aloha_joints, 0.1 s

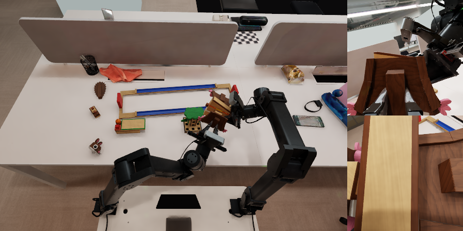R joints -6 99 89 -74 -59 -65, 345 -191 216, 13 85 -51, 91 -31 -27, 31. L joints -69 116 61 76 -43 30, 283 -140 243, 88 -41 23, -36 -90 -23, 22. Camera -93 41 915, 53 -2 -85, 0 -100 2
[-1.209, 2.031, 1.072, 1.330, -0.759, 0.522, 0.25, -0.101, 1.727, 1.559, -1.283, -1.027, -1.143, 0.36]

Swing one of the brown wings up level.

[-1.206, 2.036, 1.080, 1.327, -0.761, 0.516, 0.00, -0.101, 1.727, 1.559, -1.283, -1.027, -1.143, 0.00]
